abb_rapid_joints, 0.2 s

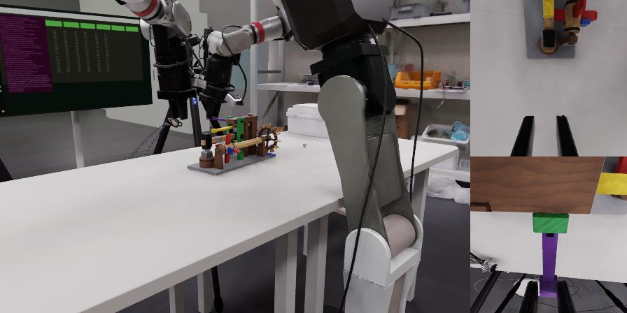R joints -81 -23 75 -68 125 -67 -28, 419 6 154, 22 3 -98, -15 99 0, 19. L joints -50 70 -56 -114 -115 -66 -62, 292 227 183, 2 -13 -99, -99 -12 0, 22. Camera -592 821 316, 72 -66 -24, -68 -74 0
T_ROB_R: MoveAbsJ [-81.3,-23.1,75.3,-68.3,124.7,-66.8,-28.5], vmax, fine, tool0;
T_ROB_R: g_MoveTo 19.1;
T_ROB_L: MoveAbsJ [-49.8,69.8,-55.7,-113.8,-114.6,-66.0,-62.1], vmax, fine, tool0;
T_ROB_L: g_MoveTo 21.8;

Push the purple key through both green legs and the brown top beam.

T_ROB_R: MoveAbsJ [-81.1,-23.5,75.4,-69.4,125.0,-67.2,-27.7], vmax, fine, tool0;
T_ROB_R: g_MoveTo 7.0;
T_ROB_L: g_MoveTo 21.7;
